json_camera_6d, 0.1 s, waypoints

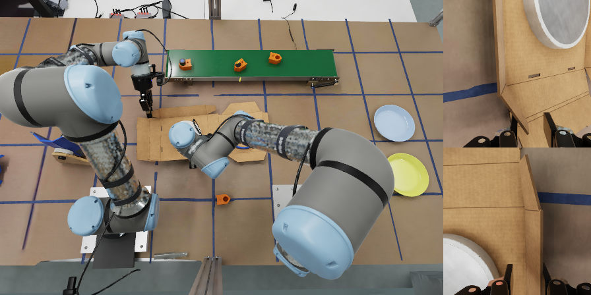R -116 36 985, -1 26 97, 10 96 -25, 30. L -314 -149 1030, 6 84 53, 8 53 -85, 30. Camera 987, 1 -31 -95
{"right": {"position": [-0.116, 0.036, 0.985], "rotation": [0.995, -0.099, 0.035, 0.104, 0.962, -0.253], "gripper": 0.030}, "left": {"position": [-0.314, -0.149, 1.030], "rotation": [0.995, -0.090, 0.036, 0.078, 0.529, -0.845], "gripper": 0.030}}

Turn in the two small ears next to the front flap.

{"right": {"position": [-0.115, 0.034, 0.985], "rotation": [0.995, -0.095, 0.037, 0.101, 0.952, -0.290], "gripper": 0.030}, "left": {"position": [-0.305, -0.140, 1.016], "rotation": [0.996, -0.084, 0.039, 0.078, 0.523, -0.849], "gripper": 0.030}}
